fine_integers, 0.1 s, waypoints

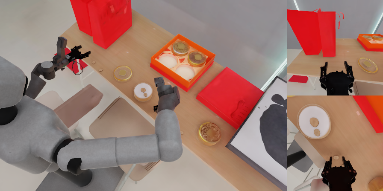R 470 -341 31, 17 12 -98, 60 -80 0, 43. L 569 231 134, 96 -16 -25, -16 -99 1, 70. Camera -52 -515 1096, 45 25 -86, 47 -88 0
46952,-34085,3079,-29048,-9672,-3139,4262,56909,23126,13385,23946,-1812,18576,7020

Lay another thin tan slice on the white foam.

46702,-33997,2341,-29035,-9643,-3170,4330,56909,23125,13385,23946,-1813,18576,7020
